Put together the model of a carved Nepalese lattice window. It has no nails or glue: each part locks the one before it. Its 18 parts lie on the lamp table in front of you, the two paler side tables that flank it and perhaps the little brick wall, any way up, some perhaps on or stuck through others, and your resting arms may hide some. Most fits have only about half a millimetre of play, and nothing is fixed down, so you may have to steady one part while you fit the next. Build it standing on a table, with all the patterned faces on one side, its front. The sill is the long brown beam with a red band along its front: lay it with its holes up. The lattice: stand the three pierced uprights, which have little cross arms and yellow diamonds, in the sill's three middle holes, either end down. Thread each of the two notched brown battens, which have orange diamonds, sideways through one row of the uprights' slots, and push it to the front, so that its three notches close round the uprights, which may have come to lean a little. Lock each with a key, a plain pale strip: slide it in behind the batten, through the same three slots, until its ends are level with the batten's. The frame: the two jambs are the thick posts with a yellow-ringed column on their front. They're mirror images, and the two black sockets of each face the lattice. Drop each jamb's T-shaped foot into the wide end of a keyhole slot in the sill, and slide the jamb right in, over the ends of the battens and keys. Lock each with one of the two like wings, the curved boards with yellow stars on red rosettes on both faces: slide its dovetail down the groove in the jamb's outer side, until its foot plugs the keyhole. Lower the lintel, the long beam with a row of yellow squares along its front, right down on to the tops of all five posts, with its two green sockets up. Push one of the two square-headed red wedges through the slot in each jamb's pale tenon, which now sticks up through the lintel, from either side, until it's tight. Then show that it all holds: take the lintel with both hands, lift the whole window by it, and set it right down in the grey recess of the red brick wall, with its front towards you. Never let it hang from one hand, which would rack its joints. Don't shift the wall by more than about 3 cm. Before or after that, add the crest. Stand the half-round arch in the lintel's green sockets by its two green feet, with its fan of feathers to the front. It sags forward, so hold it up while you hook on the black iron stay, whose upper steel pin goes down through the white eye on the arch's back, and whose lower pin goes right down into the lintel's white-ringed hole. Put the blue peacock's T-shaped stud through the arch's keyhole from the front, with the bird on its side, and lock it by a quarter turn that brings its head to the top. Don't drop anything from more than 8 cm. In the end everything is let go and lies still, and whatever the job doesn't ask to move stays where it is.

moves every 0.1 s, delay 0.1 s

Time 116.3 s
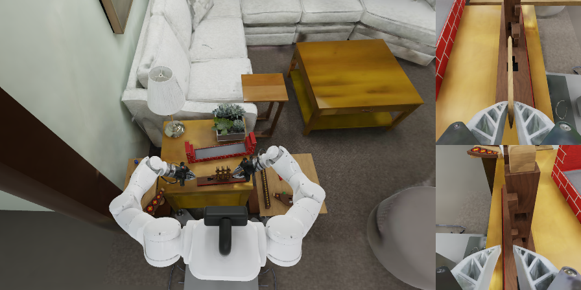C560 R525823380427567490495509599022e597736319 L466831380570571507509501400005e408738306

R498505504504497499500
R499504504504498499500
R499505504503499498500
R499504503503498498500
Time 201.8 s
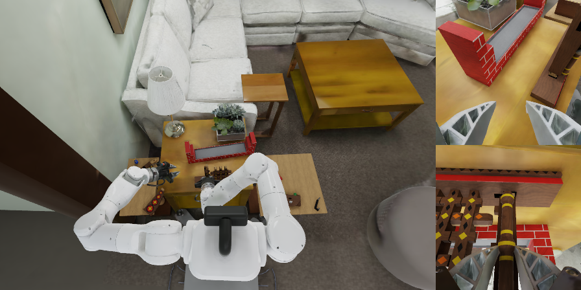C560 R485818377491570571401500487024e547714343 L442811384557568545562500422034e390719283

R499504500
R500500500
R500500500
hold
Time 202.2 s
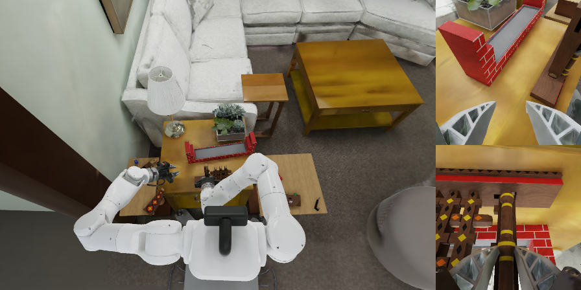C560 R485818377491570571401500487024e546714343 L442811384557568545562500422034e390719283

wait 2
R499500499
hold
R499500498500501500490
R499500497
R498501498
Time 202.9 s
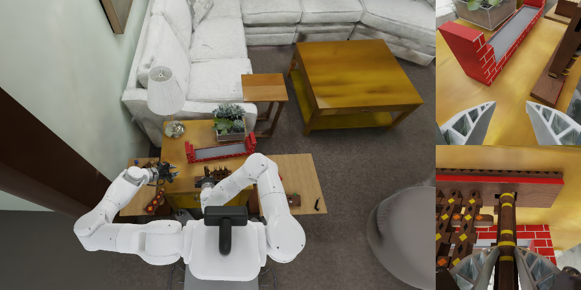C560 R485818377492570571401500488024e546714343 L442811384557568545562500422034e390719283

R498501499
R498501500
R498500500
hold
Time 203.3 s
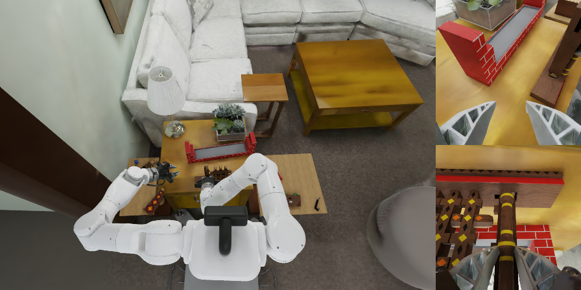C560 R485818377492570571401500488024e546714343 L442811384557568545562500422034e390719283

R499500498
R499500498
R499500498
R499500498
R499500498
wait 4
R500502500
R500503500
R500505500
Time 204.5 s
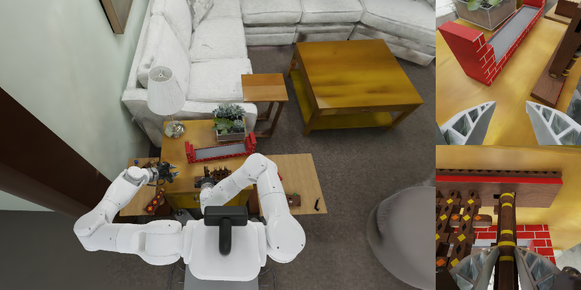C560 R485818377492570571401500488024e546715343 L442811384557568545562500422034e390719283

R500506500
R501505501
R501505501
R501505501
